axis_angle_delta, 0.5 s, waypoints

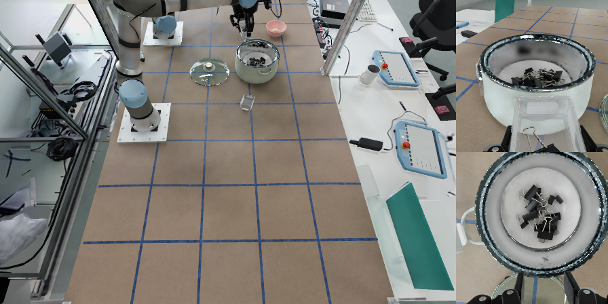R 532 6 259, 0 0 -100, 10 -100 0, 44. L 532 196 146, 27 -85 -46, -95 -30 0, 64. Camera 429 -1113 1015, 0 48 -88, 100 0 0

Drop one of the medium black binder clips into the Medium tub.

right position: 0.6 -1.8 -8.5; rotation: 0.23 0.39 -0.89 10.2
left position: 0.0 -0.1 0.2; rotation: -0.38 -0.88 0.28 0.2; gripper: 2.4
